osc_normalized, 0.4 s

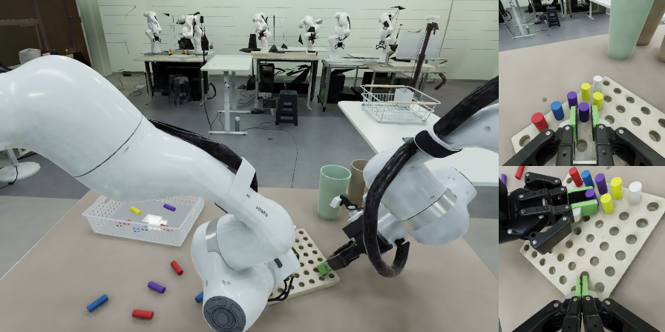R 399 -169 31, 4 65 -76, 79 -49 -38, 0. L 477 -67 33, 88 -30 -37, -32 -95 1, 21. Camera -87 -11 565, 88 4 -48, 5 -100 1

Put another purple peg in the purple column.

[0.000, 0.000, 0.000, 0.000, 0.000, 0.000, 0.99, -0.062, 0.043, 0.056, -0.019, 0.141, 0.087, 0.44]
